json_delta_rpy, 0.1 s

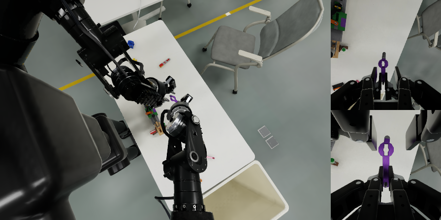R 407 -26 285, 28 41 -87, 85 32 42, 11. L 382 18 318, 46 -4 -89, 85 31 43, 37. Camera 280 -142 846, 11 21 -97, 89 -46 0

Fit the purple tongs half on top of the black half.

{"right": {"position": {"x": -0.1, "y": -0.2, "z": -0.3}, "grip": 0.00}}
